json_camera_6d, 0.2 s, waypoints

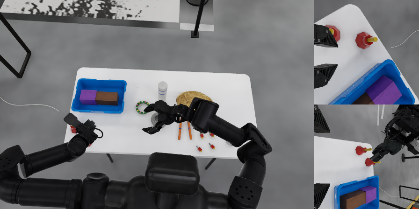R -69 83 1096, -77 24 59, 6 -90 44, 95. L -390 131 1210, -28 7 96, 64 -73 24, 34. Camera 1298, 1 -44 -90
{"right": {"position": [-0.069, 0.083, 1.096], "rotation": [-0.633, -0.375, -0.677, 0.063, -0.896, 0.439], "gripper": 0.095}, "left": {"position": [-0.390, 0.131, 1.210], "rotation": [-0.712, -0.684, -0.157, 0.644, -0.726, 0.243], "gripper": 0.034}}

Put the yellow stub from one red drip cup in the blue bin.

{"right": {"position": [-0.070, 0.083, 1.096], "rotation": [-0.634, -0.375, -0.676, 0.063, -0.896, 0.439], "gripper": 0.096}, "left": {"position": [-0.393, 0.154, 1.197], "rotation": [-0.700, -0.698, -0.152, 0.657, -0.712, 0.247], "gripper": 0.034}}
